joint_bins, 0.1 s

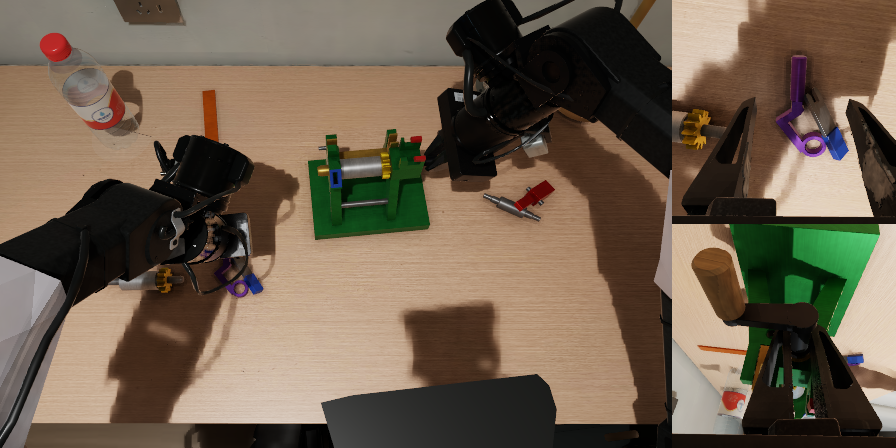R joints 26 127 -126 67 13 116, 396 -102 117, 13 36 -92, -99 1 -13, 12. L joints -28 107 -71 31 13 -27, 339 184 61, 31 0 -95, 0 -100 0, 56. Camera 100 56 683, 37 -4 -93, -12 -99 0

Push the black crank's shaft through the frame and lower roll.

128 129 125 130 128 129 67 129 132 129 124 127 129 77
